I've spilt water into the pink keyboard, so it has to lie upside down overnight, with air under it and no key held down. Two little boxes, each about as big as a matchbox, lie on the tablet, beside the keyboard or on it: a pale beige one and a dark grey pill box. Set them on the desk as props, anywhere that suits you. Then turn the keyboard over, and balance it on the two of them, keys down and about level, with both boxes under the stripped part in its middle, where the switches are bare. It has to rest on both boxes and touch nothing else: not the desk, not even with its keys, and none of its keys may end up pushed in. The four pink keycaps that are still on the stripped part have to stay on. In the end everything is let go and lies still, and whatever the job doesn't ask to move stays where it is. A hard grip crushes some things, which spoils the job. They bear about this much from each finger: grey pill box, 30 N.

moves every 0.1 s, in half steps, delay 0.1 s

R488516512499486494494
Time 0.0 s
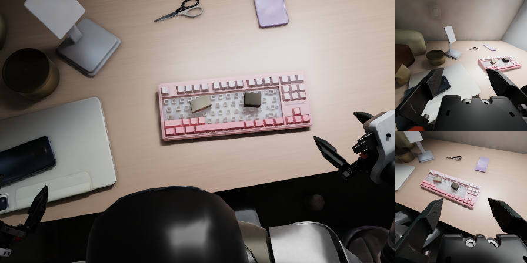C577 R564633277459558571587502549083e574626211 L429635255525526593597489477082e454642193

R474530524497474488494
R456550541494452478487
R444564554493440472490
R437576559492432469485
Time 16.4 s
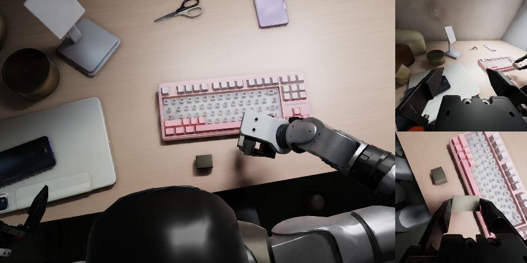C577 R530668278444582514522498597049e581606243 L429635255525526593597489477082e454642193

R542556458496448497500
R531572467496470497500
R520568481496490497500
R516560488
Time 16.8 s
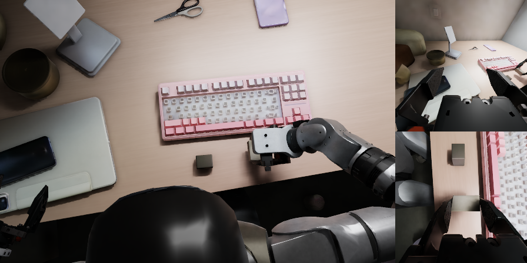C577 R535677272442581497493498600049e581610243 L429635255525526593597489477082e454642193

R514536493
R510518493
R510508493
R505506493
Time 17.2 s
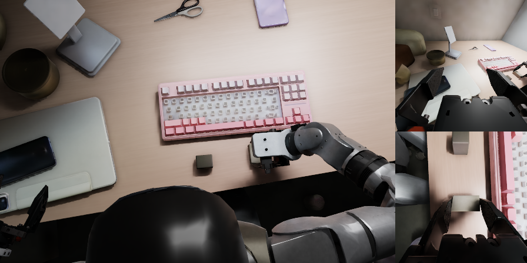C577 R537682271443582497492499600049e580614243 L429635255525526593597489477082e454642193

R505504493
R505504493
R505504493
R506504495
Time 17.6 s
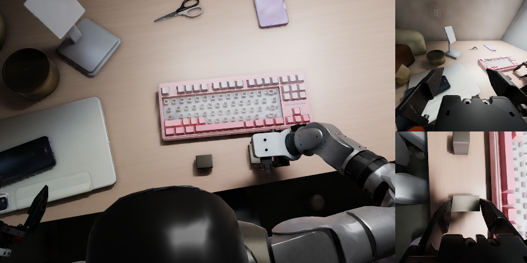C577 R536682271443582497492498600049e580614243 L429635255525526593597489477082e454642193

R505504496
R505504496
R505504496
R505504496
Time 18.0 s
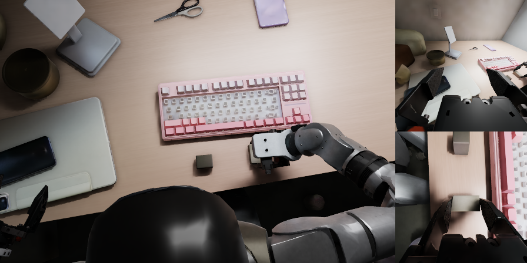C577 R537682271442582497492498600049e580614243 L429635255525526593597489477082e454642194

R505504496
R503504496
R503504496499500498514 L510506511497504504495
R503504496499500498510 L518514523495508504495
R503478501500498500505 L538528546490518511486
R501450511 L552538562487524515489e479494503
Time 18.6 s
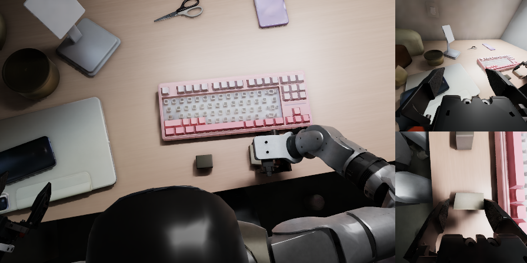C577 R538683270444583495493501600059e580613242 L431637257528527592596490474076e453642194

R514424524504512505494 L562544574485530519482e469492510
R522412536507528505494 L570546577485532519487
R535424559510548506487 L572546581486532518482
R536442576513560509490 L570550580483530519488
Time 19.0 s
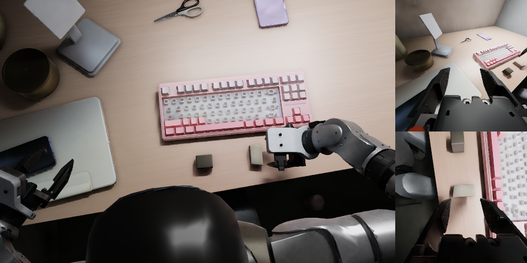C577 R544673272446584501503500600051e582603241 L441644269539538584591497459055e448642198

R544466587513568509485 L569552578482530518482
R559478594514572506489 L567556574480530519487
R563486594515574504484 L566556573480530519481
R568490591514574502489 L564556573480530519487
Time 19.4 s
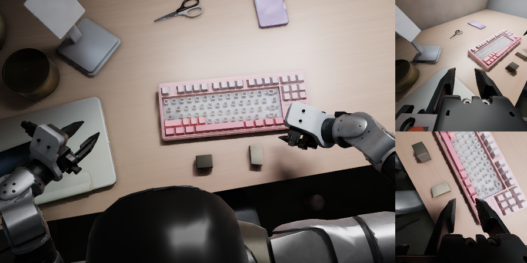C577 R552668285449582526540496591032e582598240 L453651283549550572582502443033e442642210

R568490590512574503485 L564556573480528519482
R568490591511574504490 L564558573480528519488
R569488593512572503487 L560558569481528520487
R570490590512572501492 L555558569482528522493
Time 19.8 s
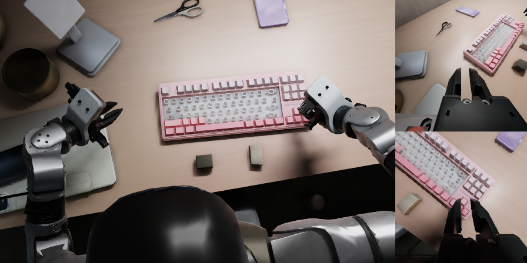C577 R564668299465580550575492566013e582601241 L465659297555562557570503429011e440640227

R569496582512570501489 L547554555486524518493
R566502577511566499494 L536550543487520515500
R553510559509548500500 L523540529494512510500
R541512544506530499500 L517530525499508507500
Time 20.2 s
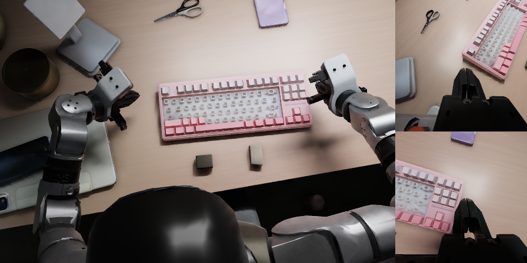C577 R574669311487577563594490532000e580608244 L472669305555571543560502420000e444637240

R526504525505514497500 L509512518502504504500
R515496517504506498500 L505496515
R506490513 L502488513505502502500
R502490513 L503486512507502501500
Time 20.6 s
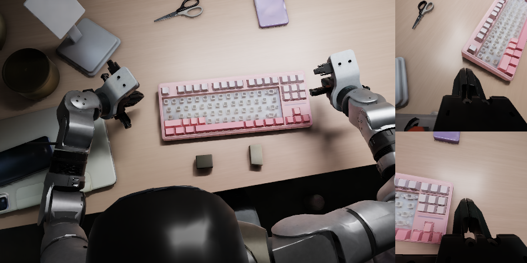C577 R578672314494577564597490522000e579612247 L473673306555573540558501419000e445637242

R497488512 L503486512507502501500
R497488512506500499500 L503486512505502502500
R497488512 L503486512
R498490510 L502490508
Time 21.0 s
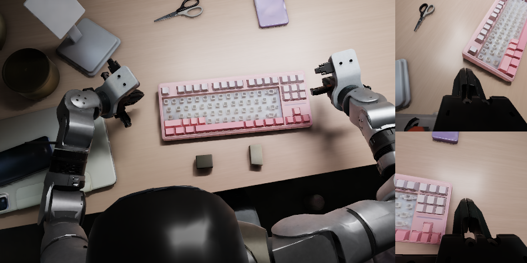C577 R578671315494577564597489522000e579612247 L473672307555573541558503418000e445637243

R498494505 L501498502
hold
hold
hold
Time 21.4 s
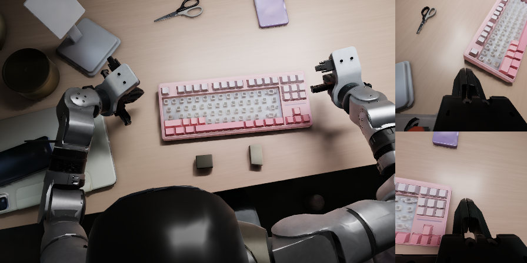C577 R578670316494575566597489522000e579612247 L473672308555573542557504418000e446637243

hold
R496532500 L506524504
R489564501499498503500 L513548505502498499500
R488572499497496504500 L515558504
R496558500498494501500 L512554503
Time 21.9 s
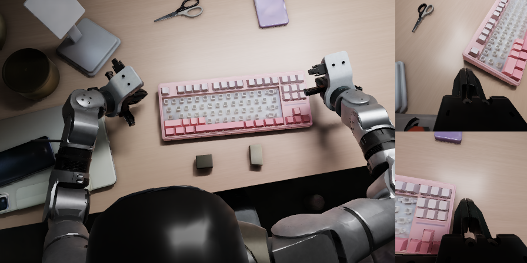C577 R575677316491575565597492523000e577616248 L475676308555572542557504418000e447637243

R493534499499492503500 L513538500
R488522497498492505500 L518524500
R486508498499492507500 L519508502
R481504498497492508500 L519504502
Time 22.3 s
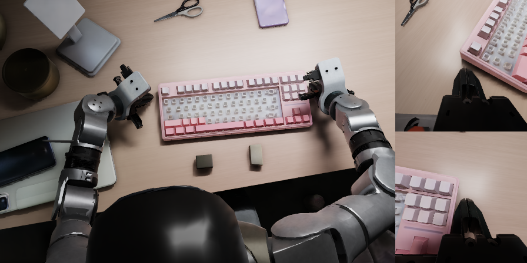C577 R574683316487575565596494526000e574621249 L478682308555572543558504419000e450639244

R472502498499488512500 L511500499499502498500
R465502497498484514500 L504496498
R454502493499480521500 L499494494500504496500
R445504491498478523500 L497494493503504496500
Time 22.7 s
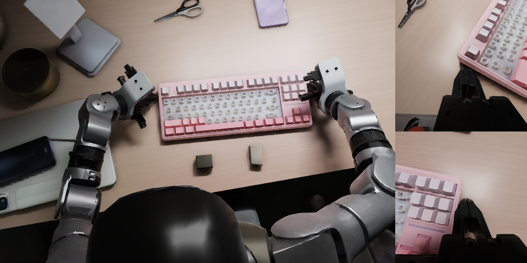C577 R573683316481574564595498530000e574621250 L479682309555572542558504418000e451639244

R435504489498476528500 L497492490504506494500
R426504485497472530500 L501490488503506492500
R418504482496468533500 L506488486502508490500
R411504481497466535500 L512486483501508488500
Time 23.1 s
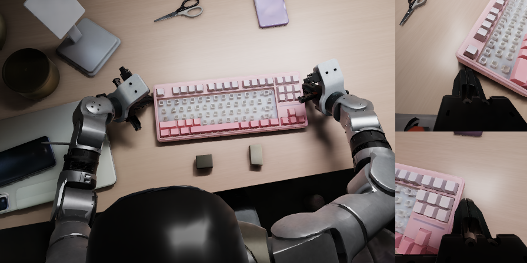C577 R569682315469572562592507537000e573622250 L476682307555572542557504418000e449639243

R411502481497468535500 L519484484503510488500
R413500480496468533500 L525482483505512487500
R407500478497468535500 L532480483504514485500
R405498477497466535500 L535478481504514485500
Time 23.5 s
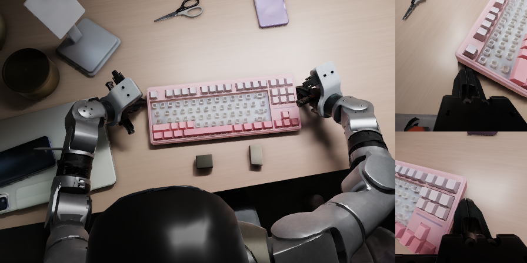C577 R564683313457569558588517545000e572624251 L473682305555572542557505418000e447639241

R408498480498468532500 L541478484503514483500
R412498483498470528500 L545478487503514483500
R413498482498472528500 L548478490505514482500
R411496481498472528500 L550476489505516482500
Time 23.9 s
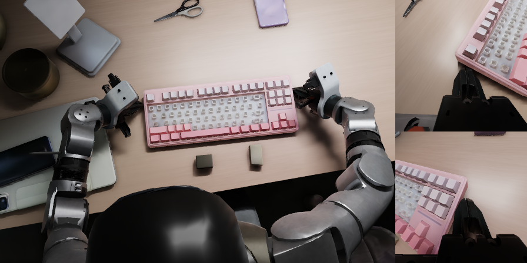C577 R563683312451567556585521549000e571625252 L471682303555572542557504418000e446639239

R413488484498474528500 L551468491505516482500
R415480485495474527500 L553460494507514481500
R420462485492474526500 L555446494507512477500
R422448486491476527500 L558432492508512471500
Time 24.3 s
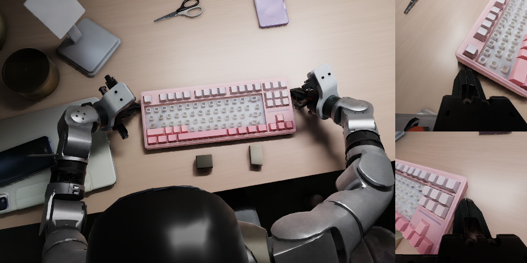C577 R561682311448567554583523551000e571624252 L469682303554572543559503419000e445640238

R425434487489476528500 L559416489507510468500
R425426487487478528500 L556410486507508468500
R427420486485478529500 L555406485506506466500
R425414487483478530500 L551406482506506466500
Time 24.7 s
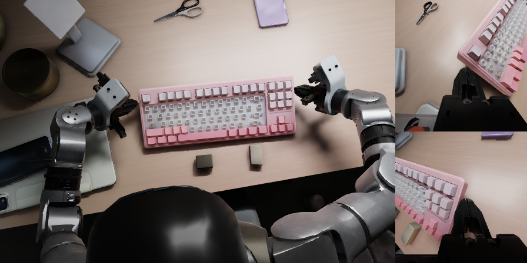C577 R561674310447570547582528551000e575617251 L470673302557568546563500422000e444640235

R426416485484478532500 L550408476506506466500
R430416478483478530500 L550412469505508464500
R432424470484478532500 L550420460505508464500
R435426467484478532500 L550428456506508466500
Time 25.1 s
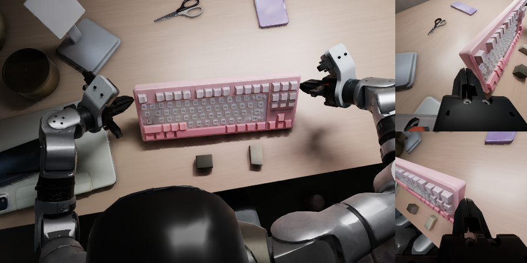C577 R561663307445574539580534549000e578609250 L469662300560560553569494428000e442641231

R441440464508482531500 L549440454524512475500
R445448464534484530500 L546448458543514484500
R450454464560486529500 L543454455565516491500
R447444477577486530500 L536454456576514497500
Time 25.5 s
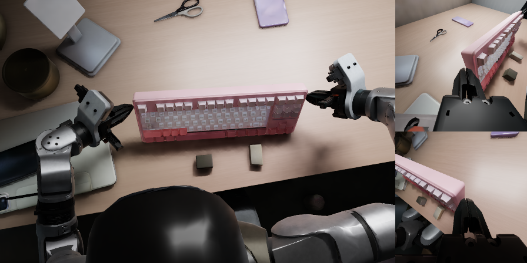C577 R562660299443572539579535551000e581603244 L471657294562549561571498430000e444644222

R449446473587484529500 L533460449583514502500
R456454464590484525500 L534464441589514506500
R460466453588482522500 L537474438586514507500
R462476445583480515500 L541484433581516507500
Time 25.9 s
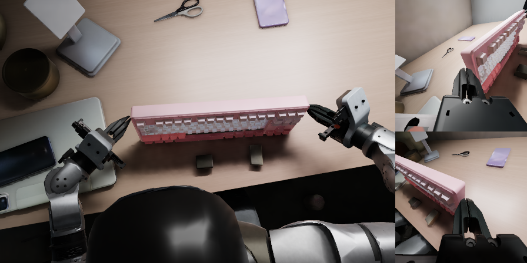C577 R561658293439545565577516561000e583604233 L470655287558522578572530437000e451646207

R465488446568478512500 L544492439568520507500
R466500443552476506500 L545502441554520507500
R463502456530474501500 L543502455533518504500
R464498466515476499500 L541500469517518503500
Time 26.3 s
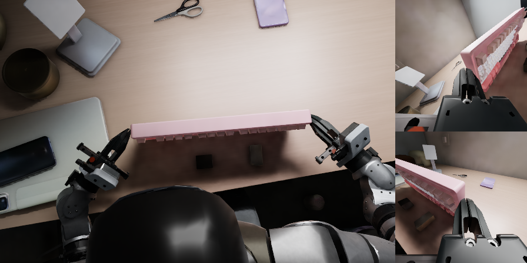C577 R562657288439516578578495562000e581618225 L470655280558496581570553452000e456647204

R461496474504476500500 L539498479508518503500
R460498477502476504500 L538496482504516503500
R459500475500476504500 L537498480504516503500
R459500475500478504500 L538498482504516503500
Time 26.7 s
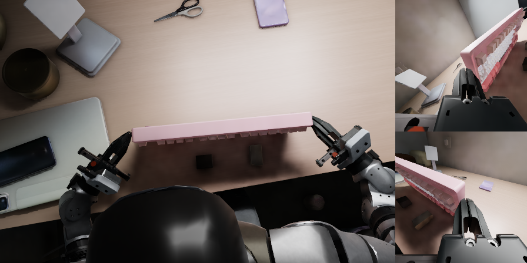C577 R562656287438514577577491563000e580620225 L471655279559493581570555454000e456647204

R460500477500478504500 L536498483504516503500
R460500477500478504500 L538498482504516503500
R462508472500480504500 L537512480502516504500
R464516466500480504500 L535524476502514504500
R467520454497480504500 L534528466499514503500
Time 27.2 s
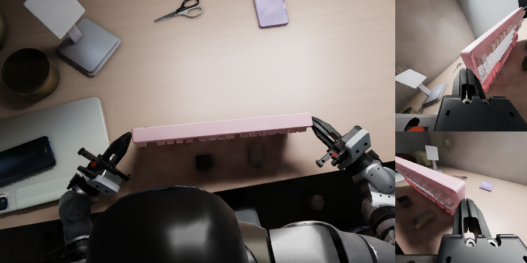C577 R562657287438514577577492563000e580621225 L471656279559493581570555454000e456647204

R468518447495480503500 L535522457496514502500
R472522433485480501500 L535524443490514503500
R475528425478482500500 L535528434485512501500
R476534423470482499500 L534534433479512499500
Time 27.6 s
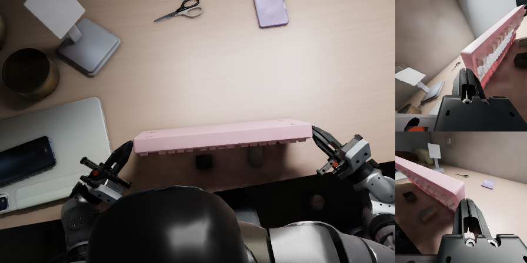C577 R563659281437516576576492564000e580621222 L471658274559494581569555454000e457647202

R475534425470482499500 L533534435479514499500
R474536428469482500500 L533534440481514498500
R474534433471482500500 L534532441483512497500
R474536437471482500500 L536532445483512497500
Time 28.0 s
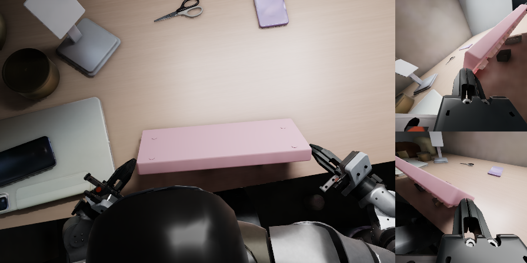C577 R563664273437530571575499567000e581617220 L472664266559503581570549448000e458644196

R475538439472482502500 L535534448483514497500
R474542441472484502500 L536534450483514497500
R474546441472484502500 L536534451483514497500
R474544446472484502500 L535526457483514497500
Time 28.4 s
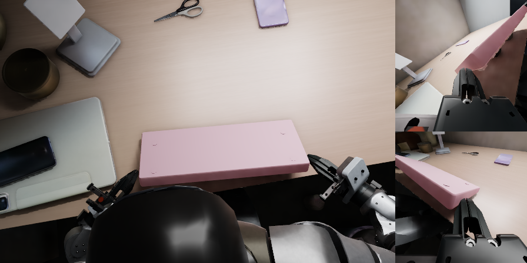C577 R564669268436539566573504568000e581615219 L472669260558509581570544444000e459643193

R475536452472486502500 L534516464485514496500
R473530458475486503500 L533510471487514495500
R472526460476486505500 L532508474488512494500
R470526461478486506500 L533508475491512495500
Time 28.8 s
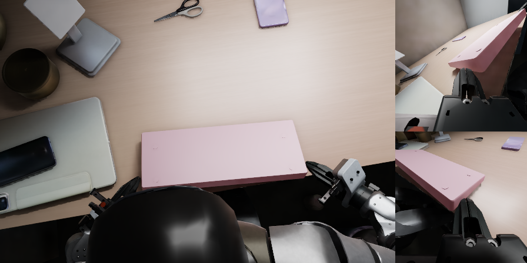C577 R564674265437548561572509568000e581615220 L473672258559515579570539441000e460642191

R470522466479486508500 L532508474491512495500
R470516466484488508500 L531504476494512496500
R471510467489488510500 L532504478494512496500
R469506468492488511500 L532502478496512495500
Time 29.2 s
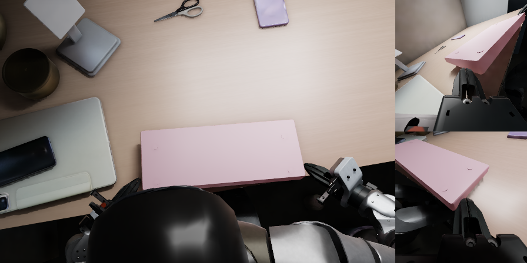C577 R564676264437552557572512568000e581615221 L473672257559517579570537440000e460642191

R469504468492488511500 L532502478496512495500
R471504467492488511500 L532502478496512497500
R469504468492488511500 L532502478496512497500
R470504470492488511500 L532502478496514497500
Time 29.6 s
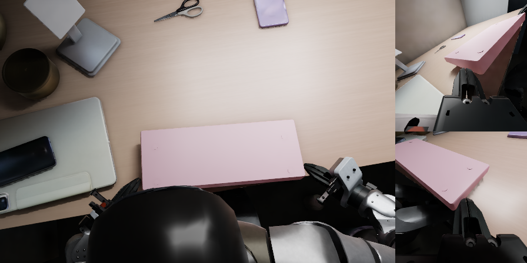C577 R564676264437553557572512568000e581615221 L473672257559517579571537440000e460642190

R471504467492488511500 L532502478496514497500
R479504475492492506500 L523502482496510497500
R489504481491494504500 L514500487496506497500
R494502487492498502500 L506500490496504497500
R500502491492500502500 L501500493496500497500
